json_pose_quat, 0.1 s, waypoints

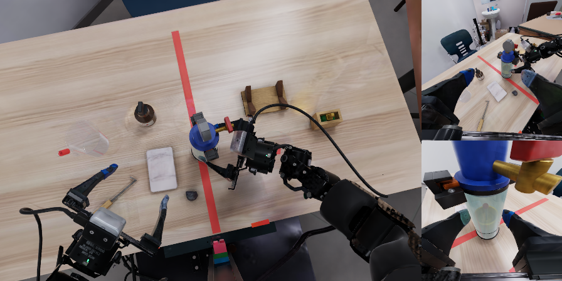R 290 -7 87, 45 87 -20, 89 -46 0, 60. L 215 119 236, 74 -63 -25, -67 -72 -16, 93. Camera 148 15 779, 21 -5 -98, -21 -98 1
{"right": {"position": [0.290, -0.007, 0.087], "rotation": [0.326, -0.663, -0.404, -0.540], "gripper": 0.060}, "left": {"position": [0.215, 0.119, 0.236], "rotation": [0.163, 0.716, -0.333, 0.591], "gripper": 0.093}}

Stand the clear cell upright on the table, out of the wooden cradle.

{"right": {"position": [0.292, -0.009, 0.085], "rotation": [0.324, -0.662, -0.401, -0.543], "gripper": 0.020}}
